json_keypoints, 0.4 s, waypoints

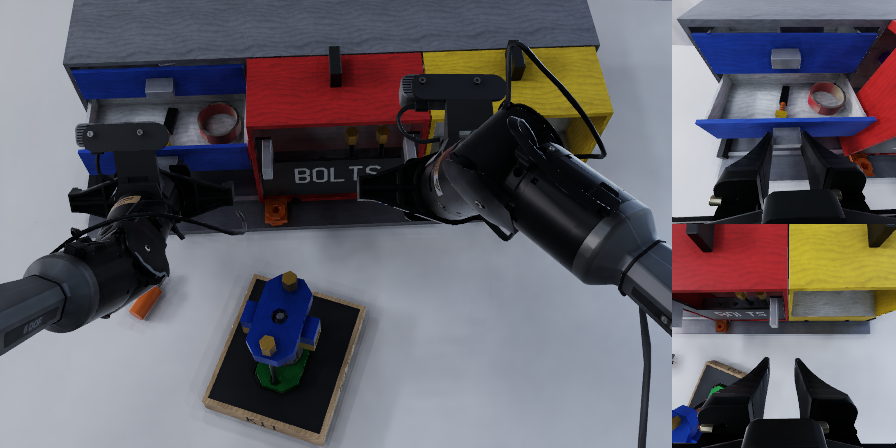R 351 -75 164, 42 7 -90, 6 -100 -5, 27. L 423 212 90, 82 5 -58, 6 -100 -1, 30. Camera -9 17 755, 48 0 -88, 1 -100 0
{"right": {"points": [299.9, -83.4, 272.8, 349.5, -52.0, 165.6, 352.1, -98.7, 163.3]}, "left": {"points": [325.2, 205.6, 158.9, 424.5, 186.8, 89.6, 421.6, 236.7, 90.0]}}

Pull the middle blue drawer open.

{"right": {"points": [299.7, -83.3, 272.8, 349.3, -51.9, 165.6, 351.9, -98.4, 163.3]}, "left": {"points": [306.4, 205.2, 159.6, 405.7, 189.0, 90.6, 403.3, 233.3, 90.9]}}
